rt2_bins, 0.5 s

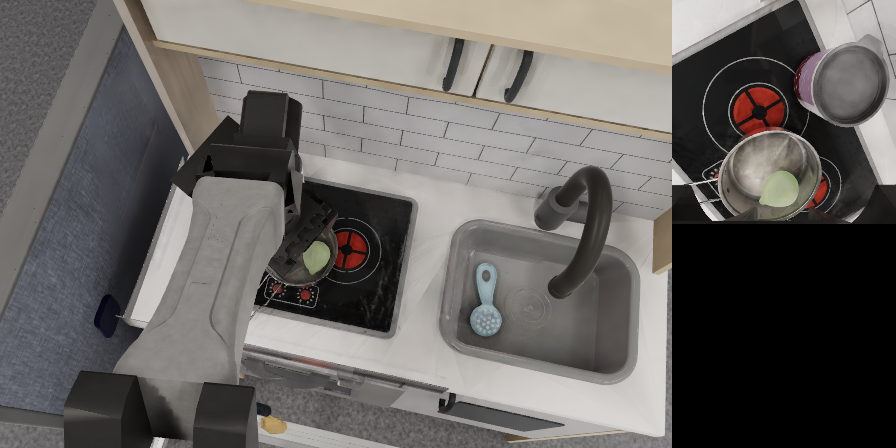R 381 9 130, 23 2 -97, 86 -48 19, 44. Camera 156 -70 816, 35 8 -93, 21 -98 0

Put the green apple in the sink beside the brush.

0 129 129 117 127 132 130 105
